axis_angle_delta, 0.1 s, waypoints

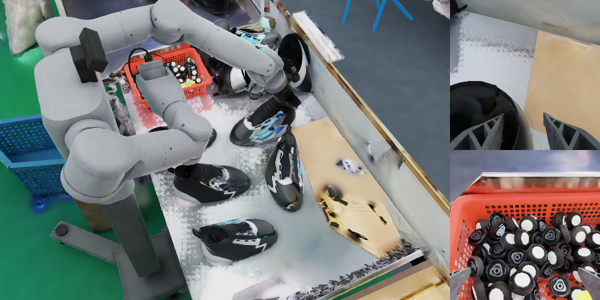R 241 403 128, 14 75 -64, 99 -12 7, 82. L 647 73 114, 50 -3 -87, 18 -97 14, 30. Camera 67 -703 1146, 23 54 -81, 92 -38 0

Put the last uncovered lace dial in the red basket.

right position: 0.0 0.0 0.0; rotation: 0.11 0.38 0.92 0.8; gripper: 8.2
left position: 0.0 0.0 -0.1; rotation: -0.71 -0.13 0.69 0.4; gripper: 3.1
